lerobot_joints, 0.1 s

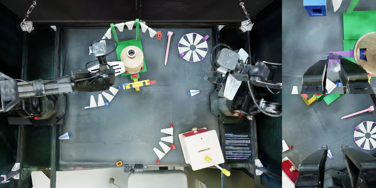R joints -23 -42 28 -1 72 2, 95 -244 301, 22 47 -85, 91 -41 1, 24. L joints 11 7 19 36 69 -106, 179 142 126, 52 12 -84, 21 -98 -1, 9. Camera -20 6 857, 9 -2 -100, -1 -100 2
{"right_j1.pos": -22.9, "right_j2.pos": -41.9, "right_j3.pos": 27.8, "right_j4.pos": -1.3, "right_j5.pos": 72.2, "right_j6.pos": 2.4, "right_grip.pos": 38, "left_j1.pos": 11.4, "left_j2.pos": 6.9, "left_j3.pos": 19.3, "left_j4.pos": 35.6, "left_j5.pos": 69.5, "left_j6.pos": -106.0, "left_grip.pos": 15}

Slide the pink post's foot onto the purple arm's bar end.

{"right_j1.pos": -22.9, "right_j2.pos": -41.9, "right_j3.pos": 27.8, "right_j4.pos": -1.3, "right_j5.pos": 72.2, "right_j6.pos": 2.4, "right_grip.pos": 38, "left_j1.pos": 11.7, "left_j2.pos": 7.8, "left_j3.pos": 17.7, "left_j4.pos": 35.4, "left_j5.pos": 69.6, "left_j6.pos": -105.7, "left_grip.pos": 0}
